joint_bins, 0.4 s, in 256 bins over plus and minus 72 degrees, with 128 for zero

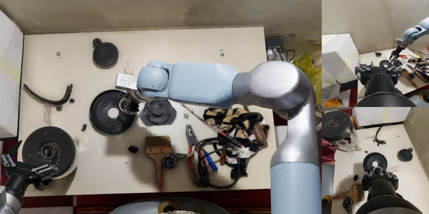R joints 22 83 -93 71 75 -32 -11, 471 121 81, 6 34 -94, 99 -16 0, 43. L joints 107 -78 -73 -136 -16 34 41, 307 331 291, 80 -21 -57, -27 -96 -1, 104. Camera 107 19 1343, 27 -1 -96, -4 -100 0

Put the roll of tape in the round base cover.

124 132 126 120 125 132 125 73 128 128 128 128 128 128 128 255
